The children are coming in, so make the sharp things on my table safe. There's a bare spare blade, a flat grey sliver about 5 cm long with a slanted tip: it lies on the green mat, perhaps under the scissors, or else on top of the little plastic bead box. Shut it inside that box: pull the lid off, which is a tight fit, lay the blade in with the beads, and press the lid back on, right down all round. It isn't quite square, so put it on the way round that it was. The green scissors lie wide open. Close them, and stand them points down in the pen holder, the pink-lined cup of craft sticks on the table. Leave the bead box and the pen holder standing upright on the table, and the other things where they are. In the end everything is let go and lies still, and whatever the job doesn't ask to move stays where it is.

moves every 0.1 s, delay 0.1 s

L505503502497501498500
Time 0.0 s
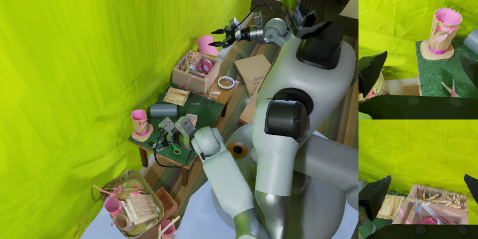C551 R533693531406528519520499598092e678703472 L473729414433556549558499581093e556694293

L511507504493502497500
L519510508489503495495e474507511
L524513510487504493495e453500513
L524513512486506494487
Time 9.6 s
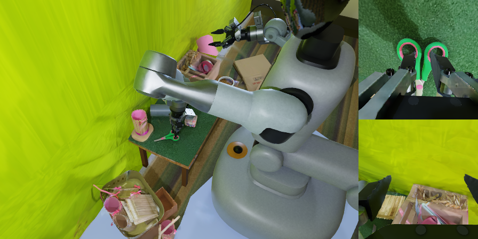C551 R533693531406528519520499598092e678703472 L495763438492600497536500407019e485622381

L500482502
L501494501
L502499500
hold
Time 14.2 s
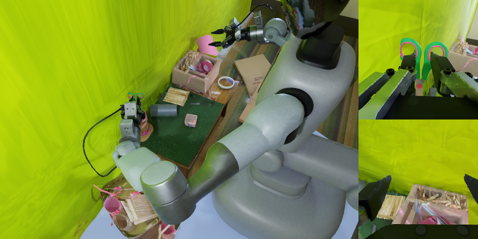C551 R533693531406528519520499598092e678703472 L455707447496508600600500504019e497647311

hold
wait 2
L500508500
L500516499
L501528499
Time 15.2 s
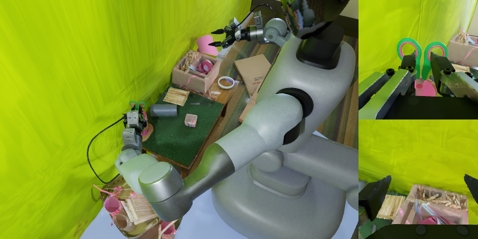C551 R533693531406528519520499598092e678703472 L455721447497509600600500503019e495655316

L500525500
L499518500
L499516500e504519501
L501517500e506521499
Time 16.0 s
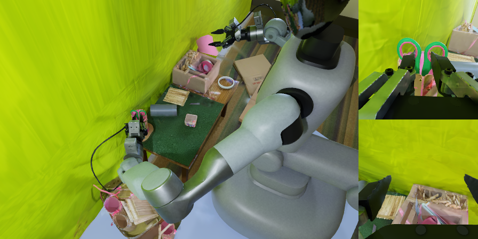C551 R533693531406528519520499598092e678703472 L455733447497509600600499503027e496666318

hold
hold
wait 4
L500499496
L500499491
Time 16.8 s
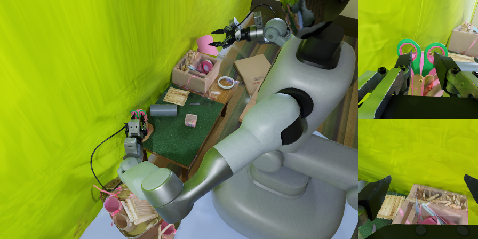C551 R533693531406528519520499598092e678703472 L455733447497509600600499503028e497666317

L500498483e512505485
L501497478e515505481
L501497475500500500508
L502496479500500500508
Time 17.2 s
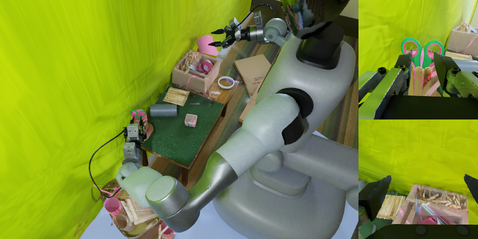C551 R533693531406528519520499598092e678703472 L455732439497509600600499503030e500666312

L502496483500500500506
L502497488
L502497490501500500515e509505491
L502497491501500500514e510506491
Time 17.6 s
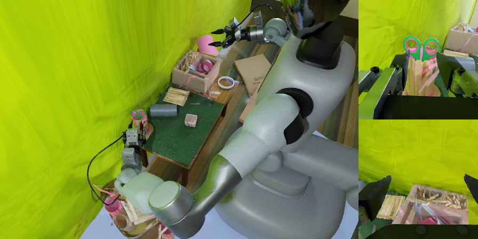C551 R533693531406528519520499598092e678703472 L455730433497509600600500503039e503664308

L501499491500500500510
L501498493
L502499493
L502499492
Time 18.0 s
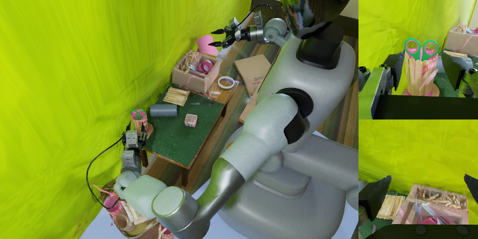C551 R533693531406528519520499598092e678703472 L455729430497509600600500503049e506665305

L501499494e507503494
L501499497e506505496
hold
L502501499
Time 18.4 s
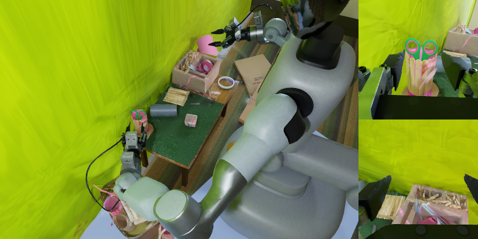C551 R533693531406528519520499598092e678703472 L455728429496508600600500504049e507665304

L502502499
L501502499
hold
hold
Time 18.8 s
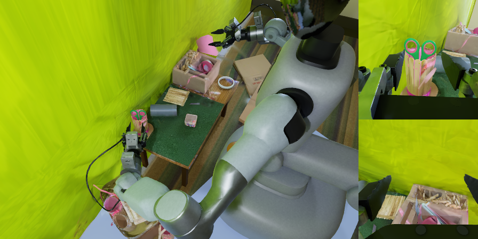C551 R533693531406528519520499598092e678702473 L456728429497509600600500503049e508665303

hold
R497507492499500496500 L508502497499501500500
R494514484499500493500 L516503494498501500500
R489516474499499491500e507485523 L523505494498502499500
R488519470498499489500e512471540 L529507496498503499500
R490521468498498487500 L529507496497502500500
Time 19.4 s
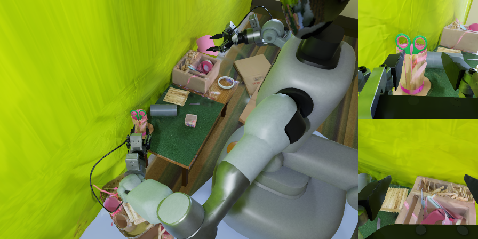C551 R530700524411540520521499598092e679697481 L463730427499512599600500501049e510664301

R491522467498498487484 L527506498498502500517e511500490
R491522467498498488484 L526507500498502499517e510503492
R491523468498497488487e484460562 L523506502498502500512
R491521469498498488492e473465562 L523507502498502500508
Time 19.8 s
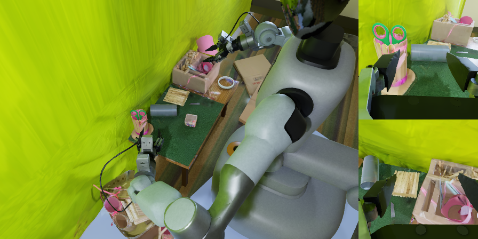C551 R527710512419556516520500598077e677683503 L473734426502516599600500498065e513663298

R491521470499498488500 L525509504498502500505
R491519469499498489500 L528512504498502499500
R491519470498498489500e450493542 L527512504498503499500
R490519469498498488500e444497538 L527512505498503500500
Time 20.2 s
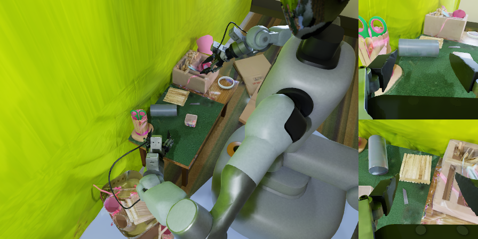C551 R524718502428568514519500598073e663677521 L482737427504518598600500496069e514663297

R491519474499499488500 L525512506498502500500e505507498
R490518472499498489500 L527513508498502499500e505509499
R490519470498498489500e442516513 L525511509498502499500
R491519472498499489500 L524510509498502500500
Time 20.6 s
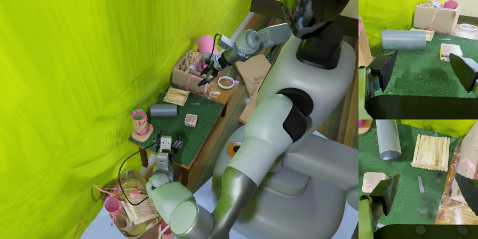C551 R522727489443582511518499598073e638682531 L493743430508522597600500492069e515666297

R491519472498499489500 L524512509498502500500
R491520470498499489500e445516498 L526515510498503499500
R491519472498499489500e444496506 L524514510498503499500
R492520473498499489500 L522514510497502500500
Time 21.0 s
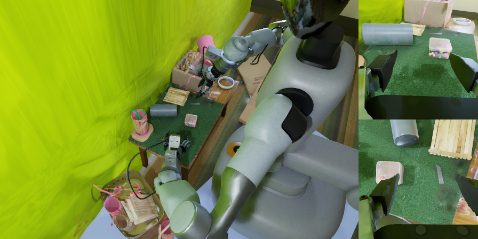C551 R519736476458590507517501599073e616686531 L501749434511525596599500489069e515669298

R492520476499500489500 L521515511497502500500e503514504
R494519477499500489500e446473505 L521513512498503499500e503516505
R495511488500499494500 L512507508
R495509491500499495500 L507506507
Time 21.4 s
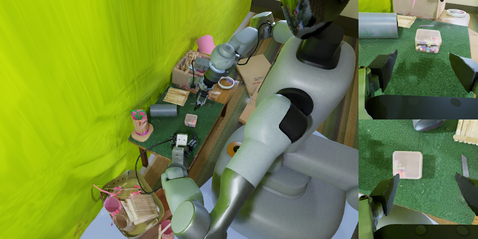C551 R518742467470595504517501599073e598679533 L508754437514529595599499486069e515673300

R498510488499500494500e473489497 L506508508499500500500
R496509487500500495500e472484498 L507508508
R496507492501500496500 L506507506499501500500
R498506492500500496500 L505507505
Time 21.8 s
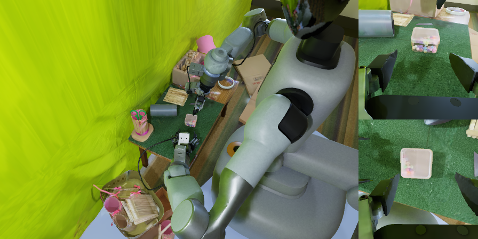C551 R517746461477597503516500599073e588674533 L511757440514530594599500485069e515676302

R498505495e485484501 L504505504
R498505496499500498500e484478502 L504504503499501500500
R498504497500500497500 L504505503
R498504496 L504504504
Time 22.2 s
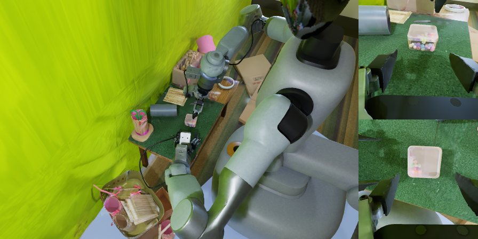C551 R516748459481598502516501599073e582670532 L512758442515531594599500484069e514677303

R498504495500500498500e486484499 L503504503
R500503498e490483501 L502503501
R498500503 L501502500
hold
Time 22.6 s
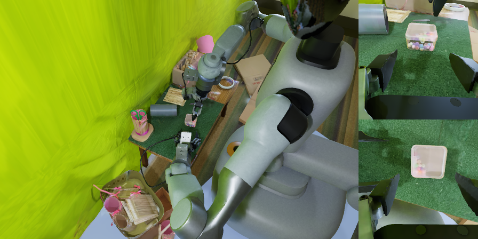C551 R516749458483599502516501599073e578667531 L513759443515531594599500484069e514678304

hold
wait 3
R497509502500502500500 L501503512500503500500
R494518504500504500500 L503507524499505500500
R496522504500504500500e494495498 L502506528500504501500
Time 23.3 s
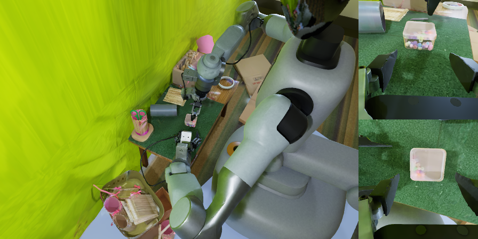C551 R514752459483598503519500598073e578666531 L514761447519531593598499480069e513681307

R497521504500503500500e492490499 L501506523
R496516505 L501507519
R497513503 L502506517
R499508500 L501503510
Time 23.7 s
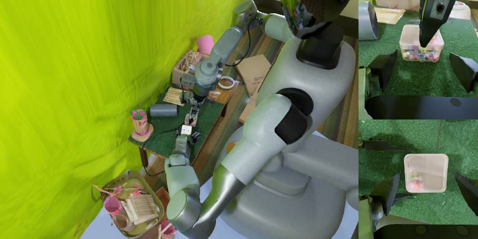C551 R513758460482598503521501598073e576665531 L515763456520531593598500479069e511686313

R501504500500500499469e495492500 L499501503500501500466
R501501500500500499469e495491500 L498500500500501500466
R499499502501500500477 L498500501500500500474
R499500501500500500485 L500499501500500500484
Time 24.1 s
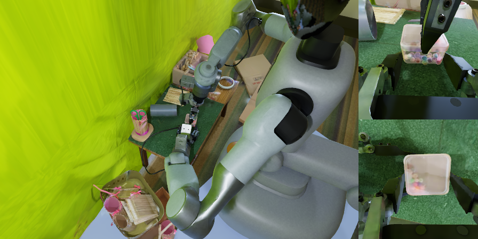C551 R513759459484599503521501598058e575664530 L515764457521531593598500478052e511688314

R499500501500500500485 L500499500500500500484
R500500501500500500485 L500499500500500500484
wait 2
R500498500
R500497500
R500495501
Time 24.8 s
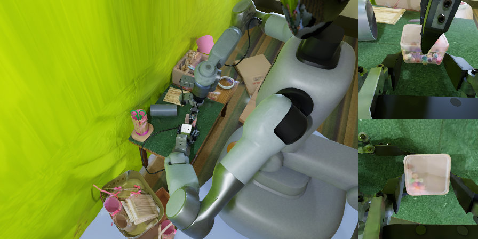C551 R513759459484599503521501598058e575663531 L515764457521531593598500478052e511688314

R499493500e494484501
R499491500e493480501
R498490500 L499503499
R499492499 L500505498
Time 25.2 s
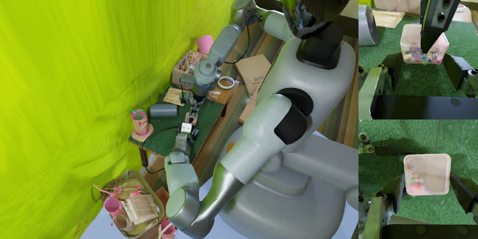C551 R514757460484599503522500598058e574659531 L515762458521530593598500478052e511688314

R498491498 L499507497
R498490497 L499507497
R498488497e496485500 L499508496
R497487497e495483500 L498510495
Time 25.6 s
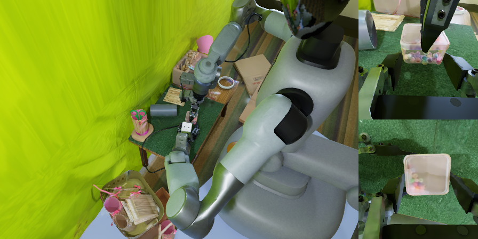C551 R514755461485599504522500597058e573657531 L515761458521529593597500478052e511688314

R497490497 L498511495
R499496498 L499508496
R502500497 L501499501
R502500498
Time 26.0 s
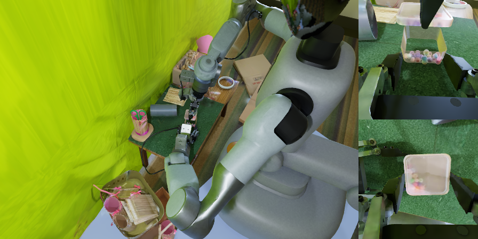C551 R513753460483599503522500598058e572654531 L515764457521531593598500478052e511688314

R502500498
R502500498
hold
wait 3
R505500504 L500499500500500500514
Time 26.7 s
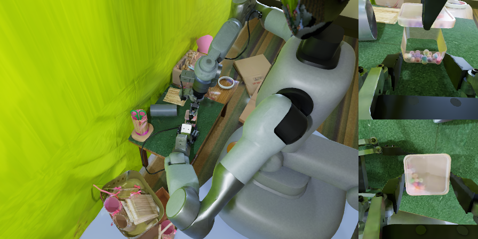C551 R513753460483599503521500598058e573653532 L515764457521531593598500478052e511688314

R510500508 L500499500500500500507
R517500515 L500500500500500500517
R522500519 L499500499500500500512
R525501521 L499500497500500500509
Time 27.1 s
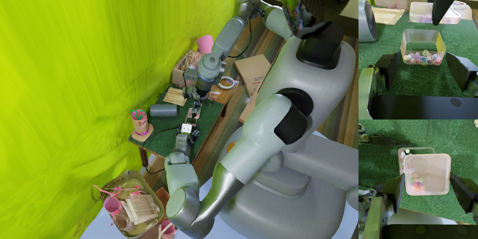C551 R519753465483599503521500598058e580653535 L515763457521531593598500478067e511687314

R525502520 L498499495
R521511516 L496495483
R517518512 L494490473
R514523508 L490485468
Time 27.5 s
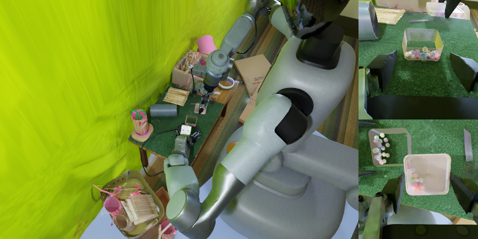C551 R527756472483598503521500598058e590652539 L513762450521531593598500478070e511684310

R511523506 L490481471
R507517505 L492484481
R504513503 L491482482
R501511502 L489478478
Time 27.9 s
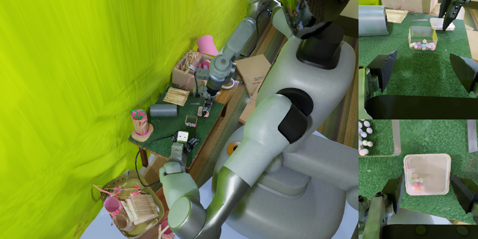C551 R529762474483599503521500598058e592655540 L511757441521531593598499478070e513676303

R501509501 L488482481
R501505501500501500516 L495490494
R500502500500500501516 L500496501
R500501500500500500513 L499497502
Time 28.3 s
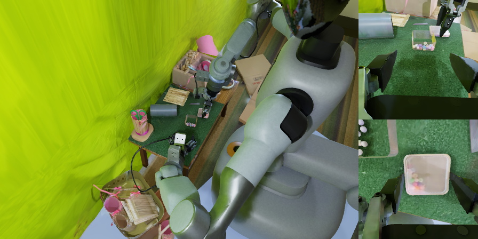C551 R529765474482598503521500598068e592656539 L508752435521531593598499478070e514671299

R501501500500500499505 L499498501
L499498501
L499498501
L499498501
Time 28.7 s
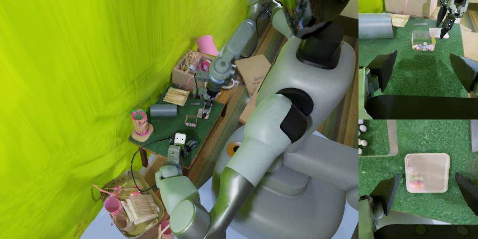C551 R530765474483599503521500598073e592656539 L508752435521531593598499478070e514671299

L499498501
hold
R500490500
R500480500
R492480510500496500485
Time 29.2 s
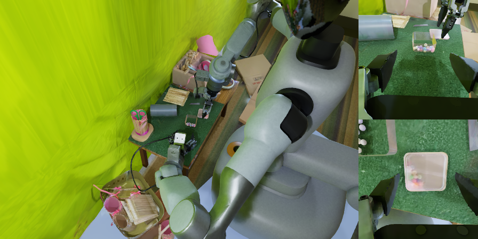C551 R530762474484599504521500598073e593654540 L508751435521531593598500478070e514671299

R487487520500492499485
R484494528500491498471
R484498527500492498478
R486500523500494499486
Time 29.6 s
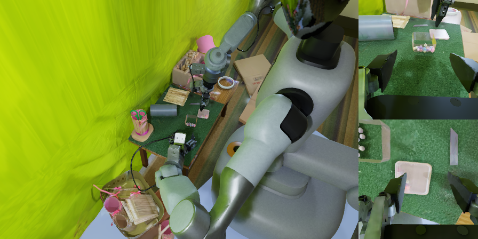C551 R525759482487599501508500600045e595650541 L508751435521531593598500478070e514671299

R491500514500498500495
R493500511500498499481e493484499
R493499510500496499481e490479499
R493499514501497499486
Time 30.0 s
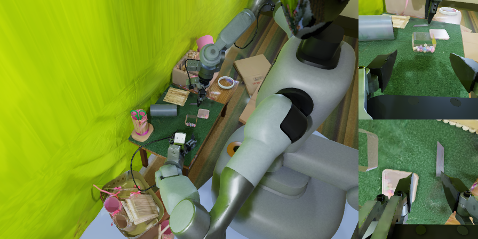C551 R522759487488599500502501600026e594646541 L508751435521531593598500478070e514671299

R496500510501498499495
R496500508500498500500e492484498
R496500506500497500500e490479497
R495500510
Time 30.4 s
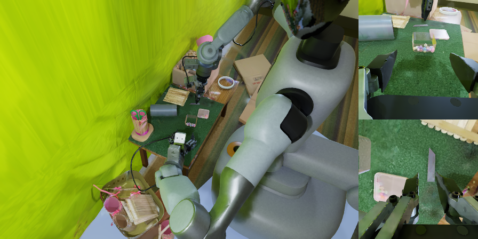C551 R520759490489599499499500600022e592641540 L508751435521531593598500478070e514671299

R496500508500498499500
R498500505e491484496
R498499503e491484496
R499499503
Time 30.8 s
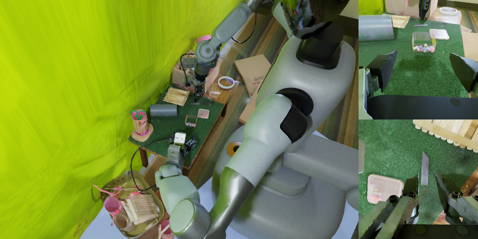C551 R519759492489599499497501600022e589637539 L508751435521531593598500478070e514671299

hold
hold
hold
R500502499
R500506499500501500500
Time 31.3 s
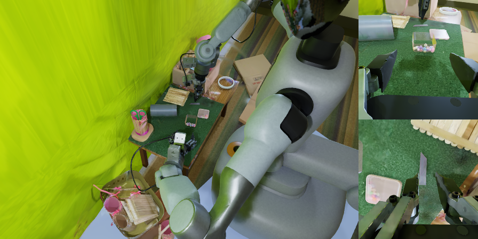C551 R519759492489599499497500600022e588635539 L508751435521531593598500478070e514671299

R501508499e487490494
R502509499500502499500e484485493
R501506502
R501507502501502500500
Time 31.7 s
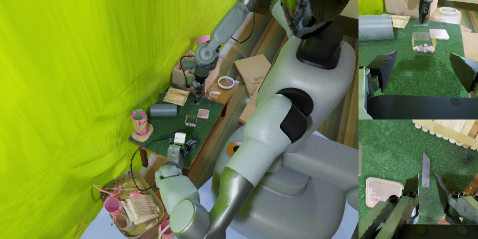C551 R519762491490599499499501600022e584632537 L508751435521531593598500478070e514671299

R501508500e489493494
R503509498500502499500e486491493
R501505501
R500503502
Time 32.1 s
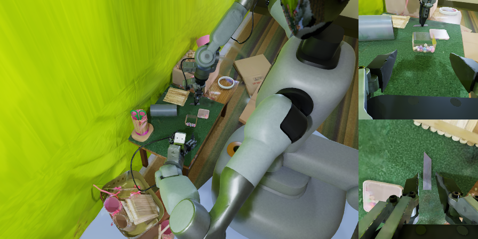C551 R520765491490600500502500600022e581630535 L508751435521531593598500478070e514671299

R500502501
R500503500e490490494
R500500500
R500500500
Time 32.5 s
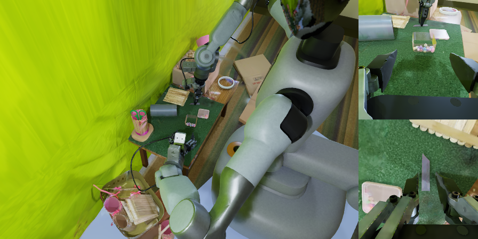C551 R519764491490599500502500600022e580630535 L508751435521531593598500478070e514671299

hold
hold
R499501500
R499502500
R500503500500500500487e491491494
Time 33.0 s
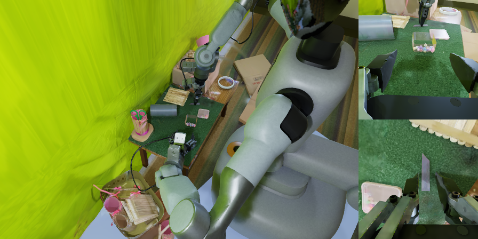C551 R519765491490600500502500600022e580630535 L508751435521531593598500478070e514671299

R500503500500500500487e489488493
R502502501501499500491
R502501501
R502498500
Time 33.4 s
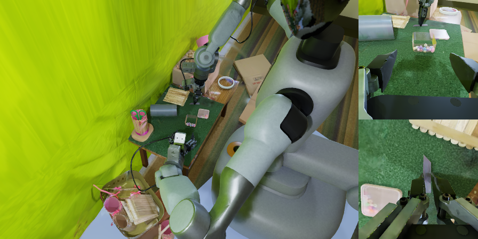C551 R519765491489599500502500600010e578627533 L508751435521531593598500478070e514671299

R502494500
R501483500
R501474500e505475496
R499482499e502480496
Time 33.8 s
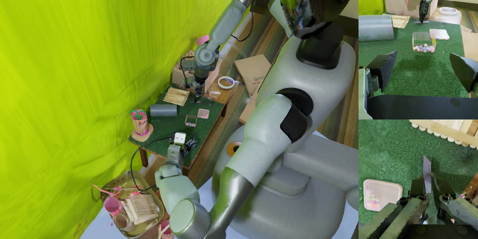C551 R519760491490599500502500600010e579624533 L508751435521531593598500478070e514671299

R500494499
R503501499
R502501499
R502501499
